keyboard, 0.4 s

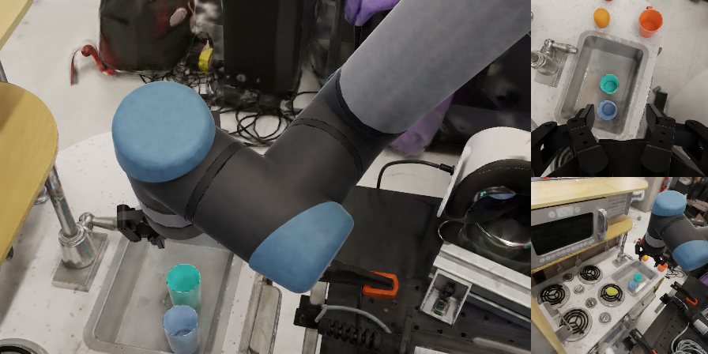R -87 614 449, -3 94 35, 99 -1 11, 59. Camera 801, 0 75 66, 100 0 0

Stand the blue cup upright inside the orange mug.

> a20 f72 s7 k2 e22 l1
